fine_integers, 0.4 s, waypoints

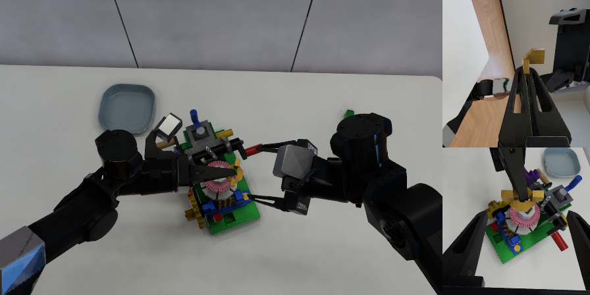R 278 -52 280, 24 83 -50, 97 -18 15, 76. L 287 1 249, 12 -99 -8, -17 -10 98, 5. Camera 71 4 894, 38 1 -93, 3 -100 0
27810,-5233,28021,-17339,-15704,-11476,7581,28690,125,24928,16586,-513,2260,496

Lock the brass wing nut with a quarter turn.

28494,-1689,25613,-17287,-15803,-11232,7510,28694,125,24934,16591,-509,2274,0
